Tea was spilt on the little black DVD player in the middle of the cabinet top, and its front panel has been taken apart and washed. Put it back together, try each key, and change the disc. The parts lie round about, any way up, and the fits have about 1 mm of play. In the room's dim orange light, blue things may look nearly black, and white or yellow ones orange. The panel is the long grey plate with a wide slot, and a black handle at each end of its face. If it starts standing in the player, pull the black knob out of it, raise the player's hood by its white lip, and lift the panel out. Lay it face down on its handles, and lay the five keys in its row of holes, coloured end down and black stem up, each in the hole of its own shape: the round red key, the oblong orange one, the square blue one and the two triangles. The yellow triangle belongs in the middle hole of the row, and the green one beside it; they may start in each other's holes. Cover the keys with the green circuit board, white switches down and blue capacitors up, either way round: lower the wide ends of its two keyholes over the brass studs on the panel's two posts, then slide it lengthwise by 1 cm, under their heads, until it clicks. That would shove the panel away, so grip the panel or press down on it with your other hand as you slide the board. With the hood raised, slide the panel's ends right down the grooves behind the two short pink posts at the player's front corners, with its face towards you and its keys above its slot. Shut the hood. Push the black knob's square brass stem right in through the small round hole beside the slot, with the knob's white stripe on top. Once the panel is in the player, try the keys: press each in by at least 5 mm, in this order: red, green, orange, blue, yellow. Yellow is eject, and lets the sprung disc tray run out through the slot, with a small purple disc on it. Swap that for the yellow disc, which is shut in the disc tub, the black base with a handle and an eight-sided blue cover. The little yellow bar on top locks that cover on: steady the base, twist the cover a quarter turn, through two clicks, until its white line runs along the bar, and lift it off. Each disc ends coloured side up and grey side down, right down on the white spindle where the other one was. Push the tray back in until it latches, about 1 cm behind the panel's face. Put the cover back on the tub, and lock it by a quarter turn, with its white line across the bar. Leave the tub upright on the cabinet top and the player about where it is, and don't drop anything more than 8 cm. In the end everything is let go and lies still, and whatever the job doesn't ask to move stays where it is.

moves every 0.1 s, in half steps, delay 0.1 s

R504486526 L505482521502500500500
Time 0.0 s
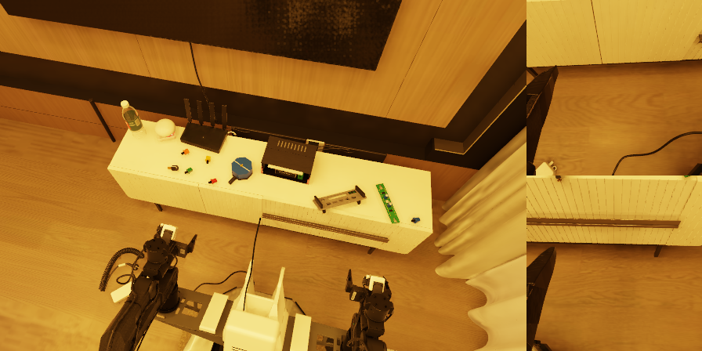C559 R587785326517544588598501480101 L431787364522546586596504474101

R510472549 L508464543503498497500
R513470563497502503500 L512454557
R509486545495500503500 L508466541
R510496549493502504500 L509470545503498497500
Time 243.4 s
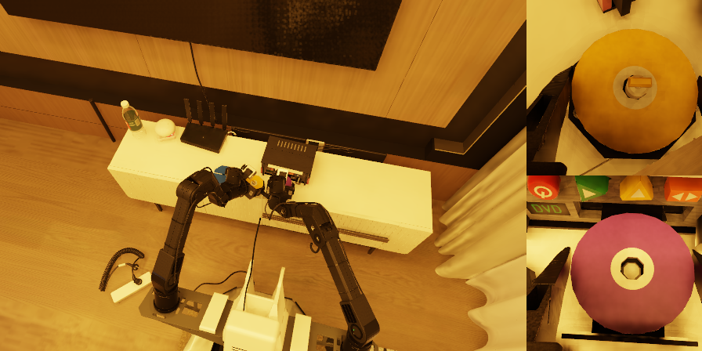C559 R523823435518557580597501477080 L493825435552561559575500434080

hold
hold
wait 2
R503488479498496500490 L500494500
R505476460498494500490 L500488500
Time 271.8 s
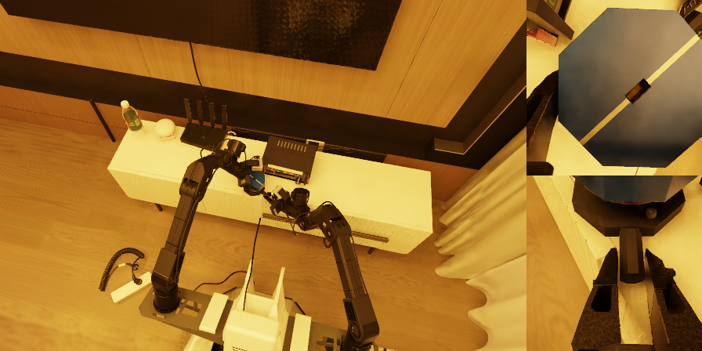C559 R506830423430536561566500575016 L494819434559581504507500400089

hold
hold
hold
hold
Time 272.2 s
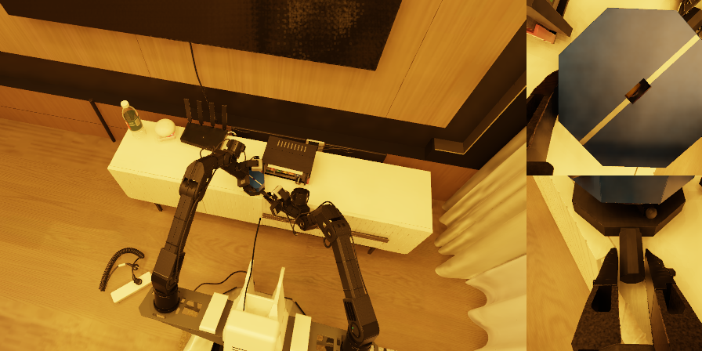C559 R506830423430536562566500575016 L494820434558581504507499400089

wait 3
L500504500500498500490
L498508500
L498512500500496502490
L496512501
L498512499
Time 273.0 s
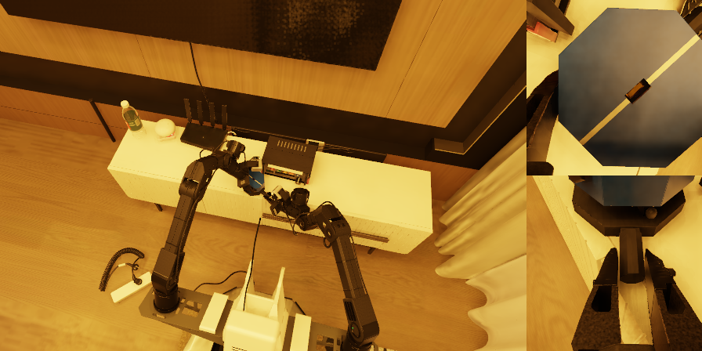C559 R506830423430536562566500575016 L493821434558581505508500400089

L500512500
L500510500
L500510500
L500512498
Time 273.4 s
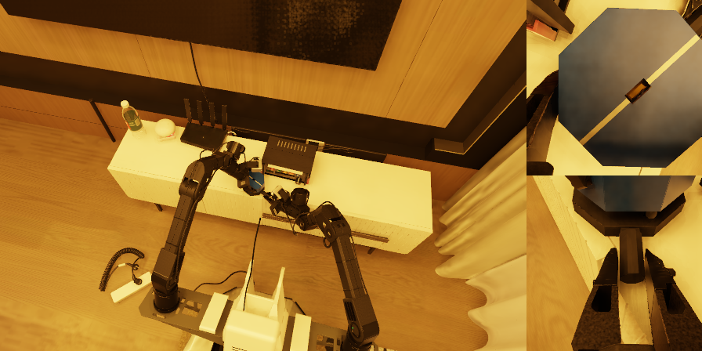C559 R506830423430536562566500575016 L494822434558581506508501400089

L500512500
L498512500
L498512500
L500510500
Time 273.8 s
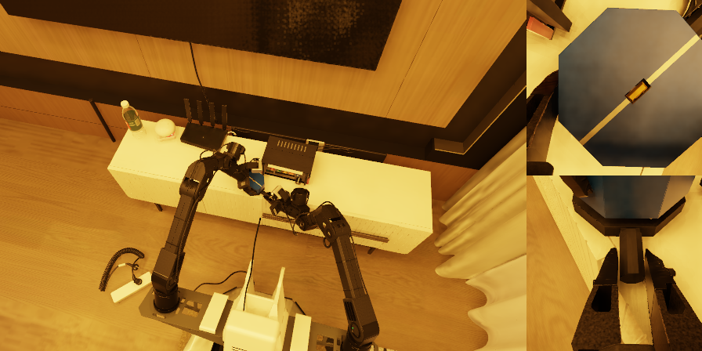C559 R506830423430536562566500575016 L493824434558581506509501400089

L500512498
L500510498
L500506498
hold
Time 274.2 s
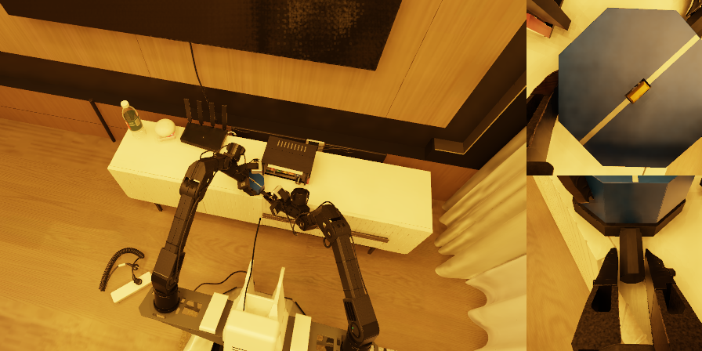C559 R506830423430536562566500575016 L493825434558581506509501400089

hold
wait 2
L504500499498482500490
L508498498500466498490
L503498497502462500490
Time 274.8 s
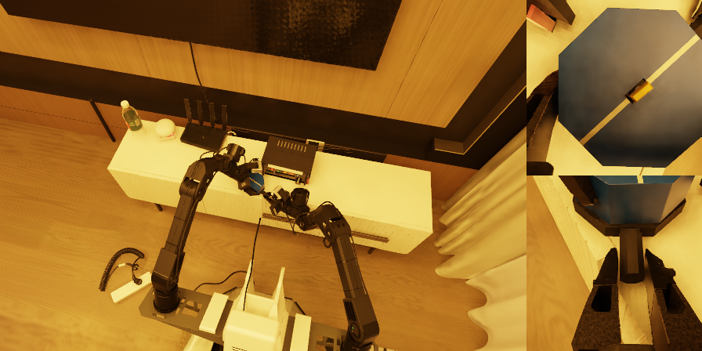C559 R505830423430536562566500575016 L493825435557581510518499402089

L501498498502464500490
L501498498500462500490
L501498498500462500490
L501498498502462500490
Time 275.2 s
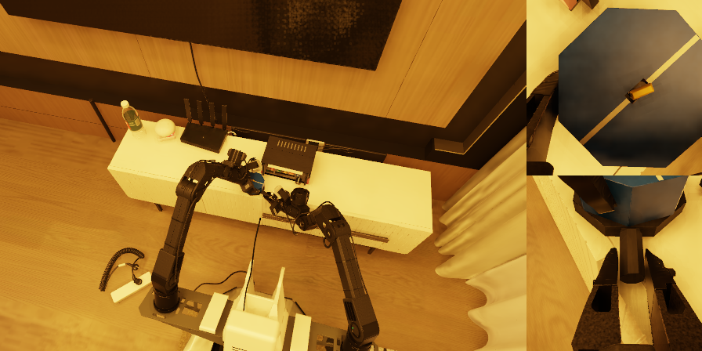C559 R505830423430536562566500575016 L493825435552581526545499411089

L501498498502462500490
L501498498502462500490
L503498497500462500490
L501498498500462500490
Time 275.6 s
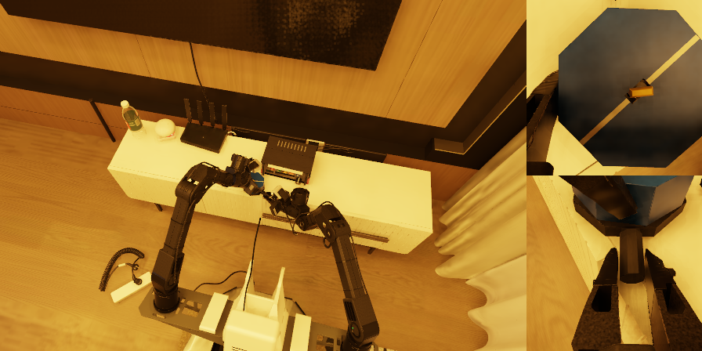C559 R505830423430536562566500575016 L493825435543581540569500427089

L502498500502464500490
L501500498500464500490
L501504498500462500490
L502502500500462500490
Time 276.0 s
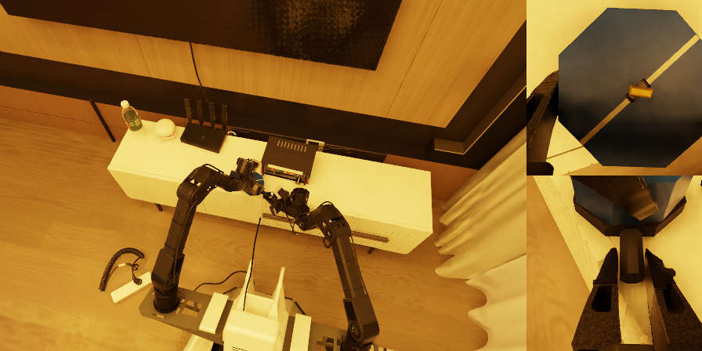C559 R505830423430536562566500575016 L492825436530581550586500449089

L504500499500462500490
L504500499500462500490
L504500499500462500490
L504500499500462500490
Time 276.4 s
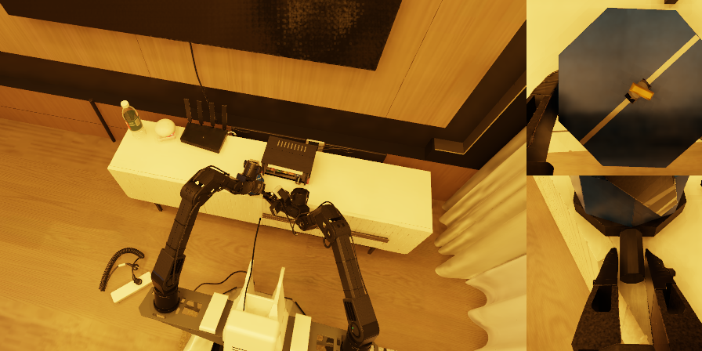C559 R505830423430536562566500575016 L492825436515581557597499476089

L504500499500464500490
L504502499500464500490
L502500500500462500490
L502502500499478502490
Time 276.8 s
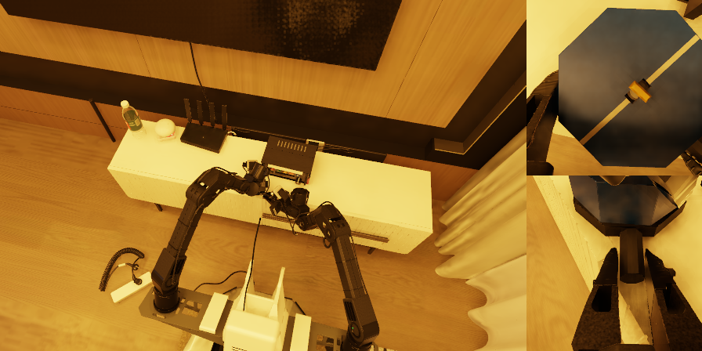C559 R505830423430536562566500575016 L492825436499581559600498504089

L504502499
L504500499
hold
hold
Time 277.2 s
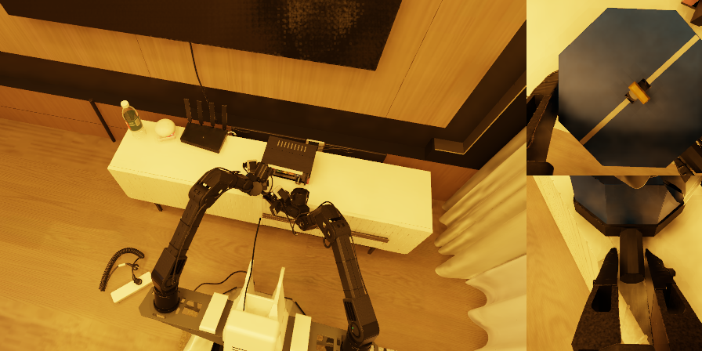C559 R505830423430536562566500575016 L492825436495581558600499510089

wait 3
R500500500500500500514 L502500500500500500514
R500500500500500500514 L502500500500500500513
R500500500500500500512 L502500500500500500511
L500500500
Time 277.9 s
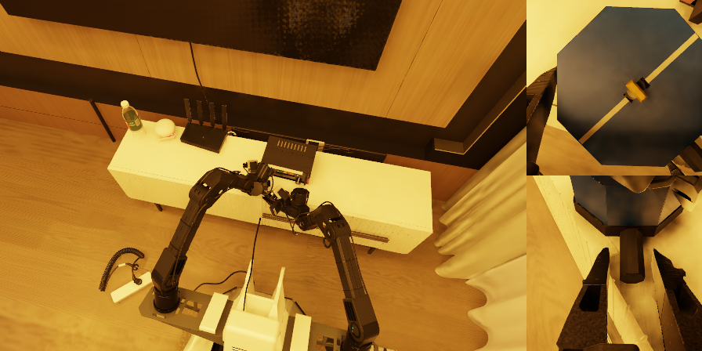C559 R505830423430536562566500575028 L492825435495581558600500510100

hold
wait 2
R518480489 L499480488
R536460479500504500500 L500460475
R550450484502516500500 L502446467
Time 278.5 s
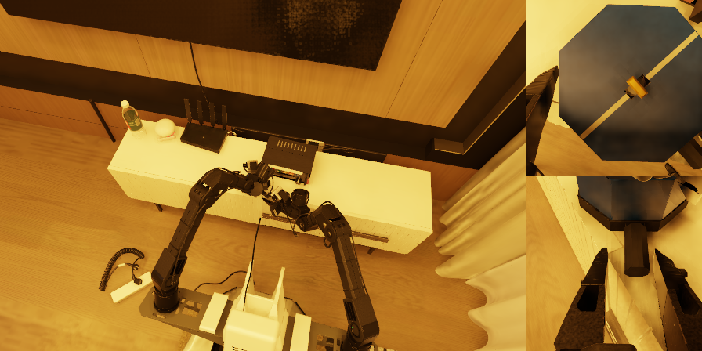C559 R506830420430537561566501575029 L492824434494581558599500511100

R559446498504530501500 L500448467
R554456503504534501500 L489446464
R548468503502532500500 L480442460
R529480501502520500500 L483456473
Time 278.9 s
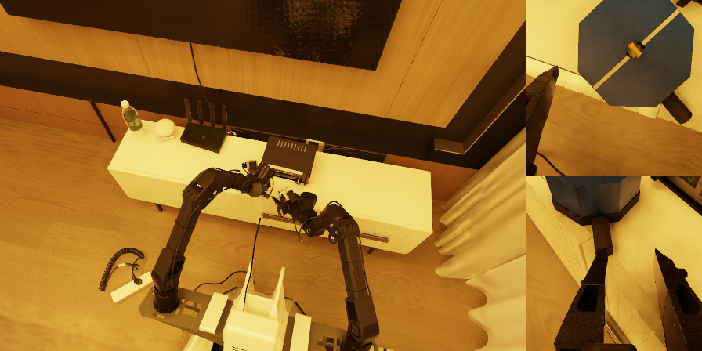C559 R517822419443537573579500561029 L491813428494581558599499510100

R526482504504518501500 L480458476
R528486506503522503500 L475462475
R526488504502522501500 L475458473
R513490501502512501500 L486472485
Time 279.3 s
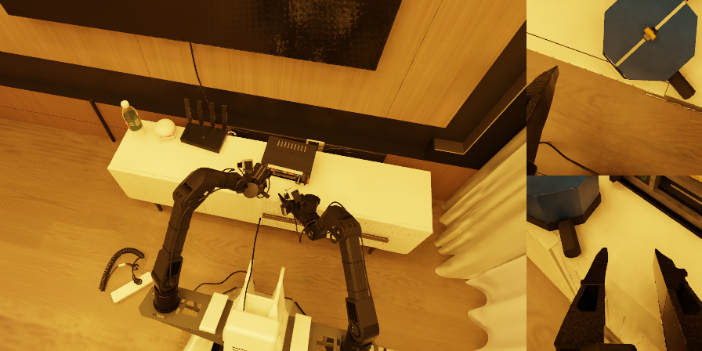C559 R523820421455535582587499549029 L487805423495581558599499510100

R515488503503514503500 L494492493
R524488505503520503500 L499504496
R524488505504520501500 L499504496
R513490503504512501500 L499504496
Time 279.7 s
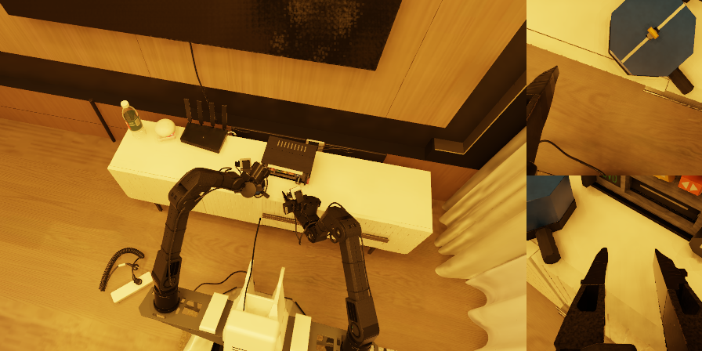C559 R528818421465533587593500538029 L486802422495581559599499510100

R509492502502510501500 L500502498
R513496501502512501500
R513496501502512501500
R513496501502512501500
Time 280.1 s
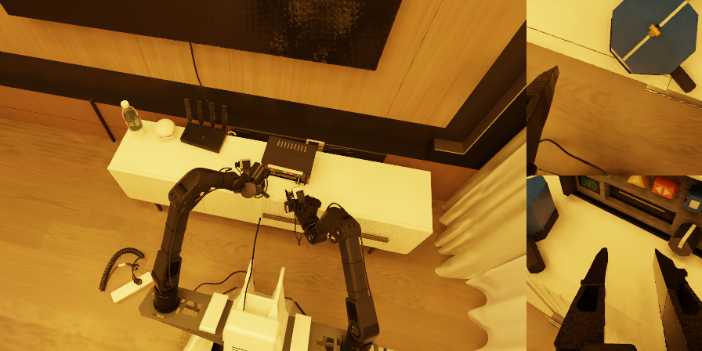C559 R531817422472531591596499530029 L486802422495581558599499510100

R513496501502512501500
R508498500500508502500
hold
hold
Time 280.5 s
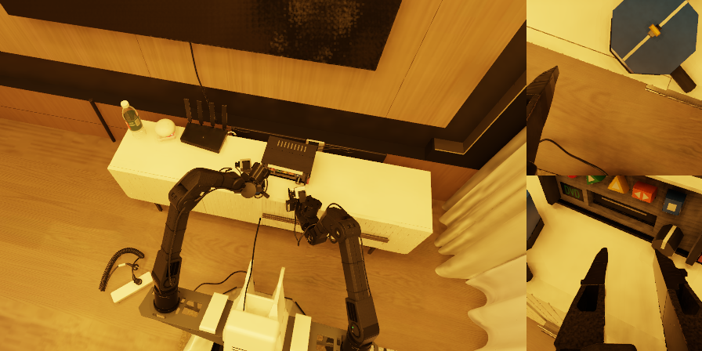C559 R533816423478530593597500523029 L486802422495581558599499510100

hold
hold
hold
hold
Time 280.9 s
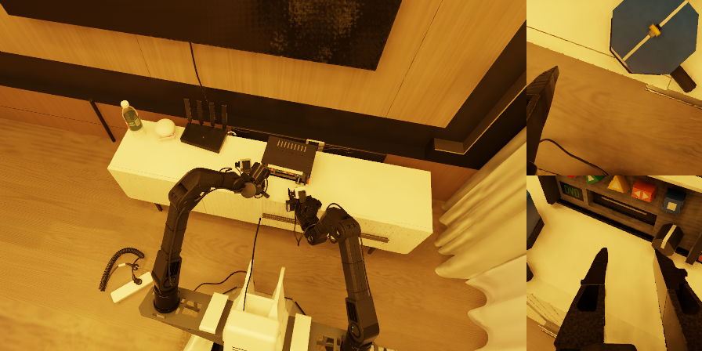C559 R533816423478530593597500523029 L486802422495581558599499510100

hold
hold
hold
hold
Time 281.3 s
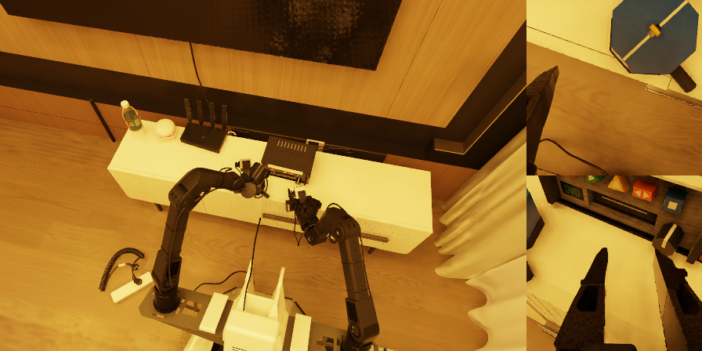C559 R533816423478530593597500523029 L486802422495581558599499510100

hold
hold
hold
hold
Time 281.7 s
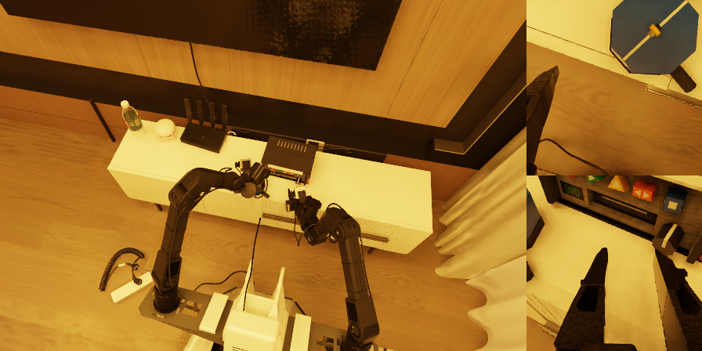C559 R533816423478530593597500523029 L486802422495581558599499510100

done
